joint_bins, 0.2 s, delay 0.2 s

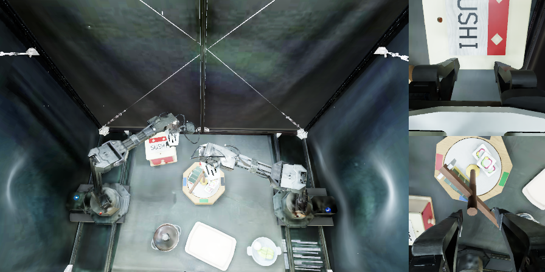R joints -15 20 -35 0 103 149, 110 -24 273, 0 0 -100, -95 -31 0, 41. L joints 44 21 -9 4 84 30, 310 169 146, -2 13 -99, 98 20 1, 47. Camera -206 -10 1247, 44 0 -90, 2 -100 1

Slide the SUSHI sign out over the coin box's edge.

128 132 121 128 131 131 161 128 128 128 128 128 128 191
